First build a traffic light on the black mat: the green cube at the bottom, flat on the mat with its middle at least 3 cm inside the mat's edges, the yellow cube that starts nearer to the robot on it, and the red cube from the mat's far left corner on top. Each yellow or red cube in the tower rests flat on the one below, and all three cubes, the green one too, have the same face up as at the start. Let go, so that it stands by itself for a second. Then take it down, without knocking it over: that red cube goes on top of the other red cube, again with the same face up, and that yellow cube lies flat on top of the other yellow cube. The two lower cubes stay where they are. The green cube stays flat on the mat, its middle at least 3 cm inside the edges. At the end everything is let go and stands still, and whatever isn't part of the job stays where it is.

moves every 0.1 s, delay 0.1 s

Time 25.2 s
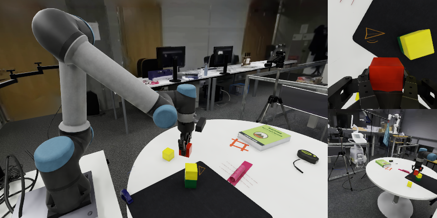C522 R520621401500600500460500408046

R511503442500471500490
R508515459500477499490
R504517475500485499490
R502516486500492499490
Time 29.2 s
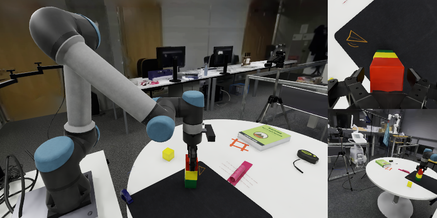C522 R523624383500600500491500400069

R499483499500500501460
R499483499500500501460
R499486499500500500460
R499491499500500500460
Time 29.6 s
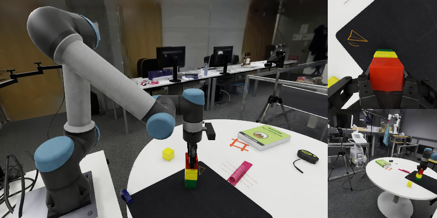C522 R523621383500600500491500400046

R500495499
R500498499
hold
hold
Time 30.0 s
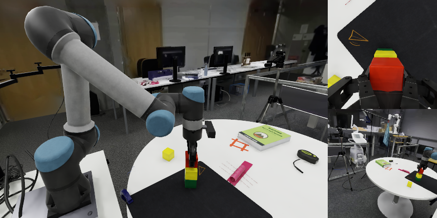C522 R523619383500600500491500400046

hold
R504497496
R508495492500502500490
R526496475500506500490
R543499460500509500490
R559503444500514500490
R570507434500517500490
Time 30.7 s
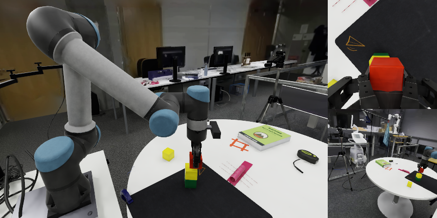C522 R528618378500600500487500401046

R576509427500519500490
R579510423500521501490
R580510422500522501490
R581511421500523501490
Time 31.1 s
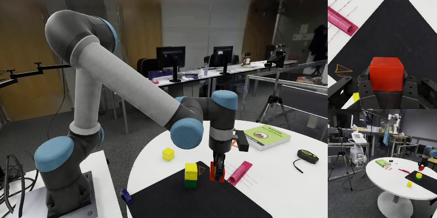C522 R549619359501600500470500405046

R581511421500524501490
R581512421500524501490
R581516421500523501490
R580520422500522500490
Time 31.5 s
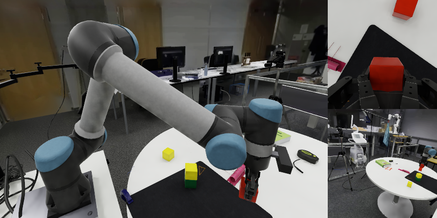C522 R566620343500600500454500411046

R571528430500521500490
R563535438500519500490
R546539454500515501490
R532540468500512501490
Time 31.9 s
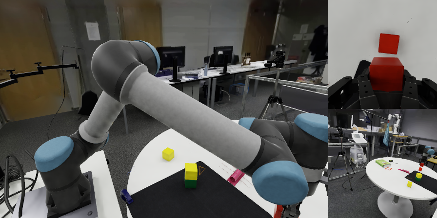C522 R584625326501600500440501420046

R519535480500508501490
R510529489500505501490
R505520494
R502514497
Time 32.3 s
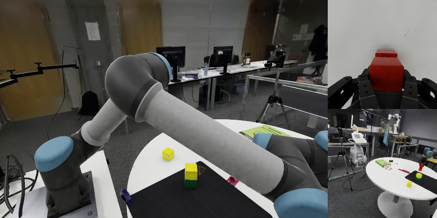C522 R590633320500600500434500425046

R501509498
R500507499
R500506499
R500505499
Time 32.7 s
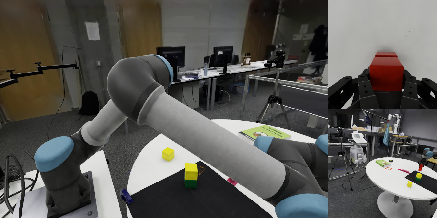C522 R591635319500600500433500426046

R500504499
R500503499
hold
hold
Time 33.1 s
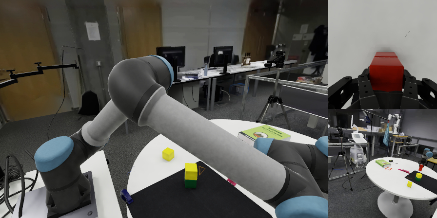C522 R591636319500600500433500426046

hold
hold
hold
R500500500500500500539
R500501500500500500539
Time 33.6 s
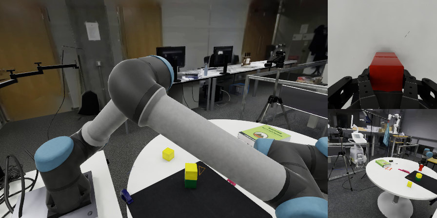C522 R591636319500600500433500426046

R499491501500500500539
R499482501500500500539
R486469513500497500538
R475458524500494500523
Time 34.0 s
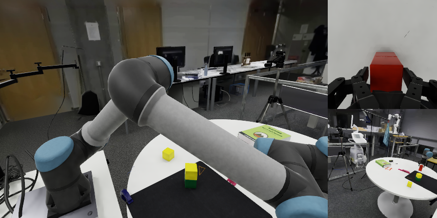C522 R590635319500600500433500426069

R456461542500490500508
R442469557500486500500
R431478568500482500500
R424486574500479499500
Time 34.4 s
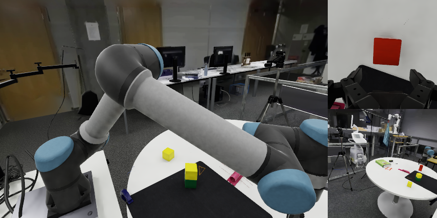C522 R582627327499600500438500422085

R420490577500477499500
R419492579500476499500
R418493579500475500500
R418494580500474500500
